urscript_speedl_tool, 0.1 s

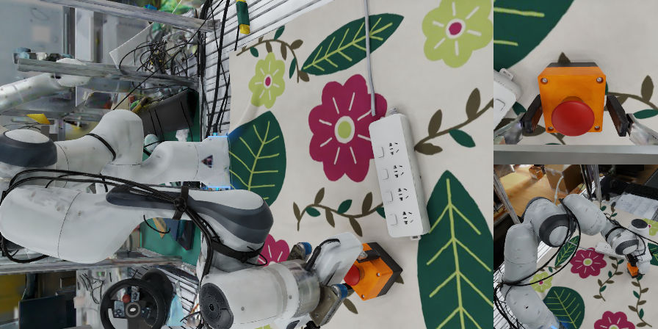R -536 623 -201, -3 100 1, -59 -1 -81, 79. Camera 673, -83 56 0, 56 83 0

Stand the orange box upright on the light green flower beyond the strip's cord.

speedl(in_tool([0.000, 0.000, 0.000, 0.00, 0.00, 0.00]), a=5)
rq_move(36)
